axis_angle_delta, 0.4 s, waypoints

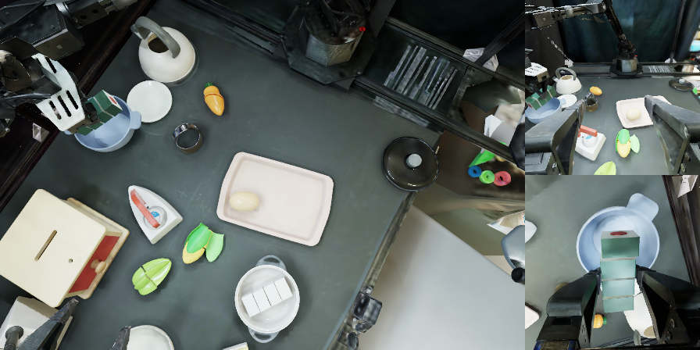R 312 -56 110, 0 -1 -100, 89 -45 0, 35. L 37 178 260, 10 -99 -2, -99 -10 1, 68. Camera -101 10 698, 11 -20 -97, -87 -49 0

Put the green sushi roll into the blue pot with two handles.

right position: 0.2 -0.4 -4.0; rotation: 0.74 0.48 0.46 0.4; gripper: 2.7
left position: 0.0 0.0 0.0
